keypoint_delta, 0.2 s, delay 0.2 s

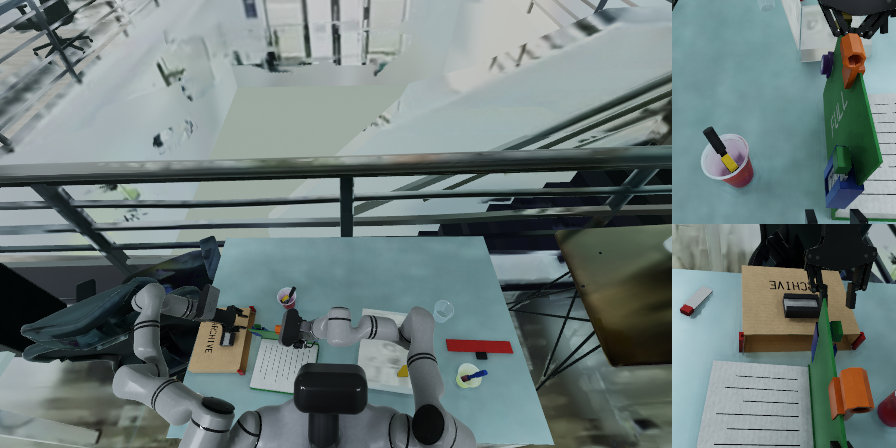R -166 1041 366, -48 85 22, 12 -18 98, 3. L -353 1063 421, 61 79 10, -5 16 -99, 33. Camera 1233, -2 78 62, 100 3 0

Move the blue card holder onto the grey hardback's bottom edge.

R500500500500499504499501496 L519522487498501489505498497
